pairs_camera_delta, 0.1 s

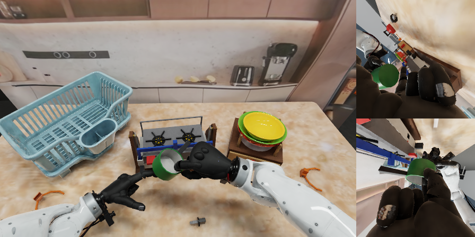R 0 160 559, -77 56 31, 60 80 2, 1, tips 6 -145 177, -1 -154 177, -10 -140 106, 3 -137 95, 18 -130 87. L -92 245 609, 95 25 -18, 30 -56 78, 90, tips -43 99 185, -39 211 186, -15 141 92, 4 140 85, 17 139 82. Camera 692, -1 -70 -71

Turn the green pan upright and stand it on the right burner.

R: position x=+16 y=-58 z=+1 rotation rx=+0.2 ry=+5.1 rz=-5.7 grip=-1 thumb thumb_x=+0 thumb_y=+0 thumb_z=+0 | L: position x=+0 y=+0 z=+0 rotation rx=+0.0 ry=-0.1 rz=+0.0 grip=+3
